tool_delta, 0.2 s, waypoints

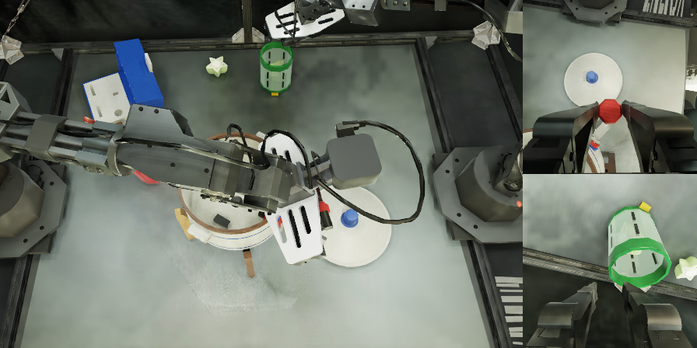R 61 656 643, -19 88 43, -92 -1 -38, 25. L 77 518 201, 55 82 13, 22 1 -98, 23. Camera 778, 0 90 44, 100 0 0

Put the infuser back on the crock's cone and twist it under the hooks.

R500500500500500500499 L509508497499506498477
